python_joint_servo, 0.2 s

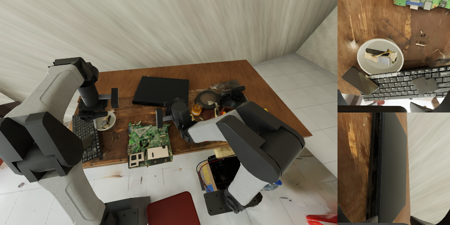R joints 25 107 42 43 15 -76, 453 -111 73, 92 14 -36, 38 -9 92, 56. L joints 1 123 117 -84 -12 87, 407 318 135, -2 20 -98, -100 -8 0, 58. Camera 55 3 587, 56 -9 -82, -17 -99 -1
right.servo_j([0.439, 1.871, 0.730, 0.755, 0.265, -1.323])
right.gripper.move(0.056)
left.servo_j([0.026, 2.147, 2.036, -1.469, -0.203, 1.518])
left.gripper.move(0.058)

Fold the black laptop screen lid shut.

right.servo_j([0.494, 1.678, 0.820, 0.486, 0.354, -1.280])
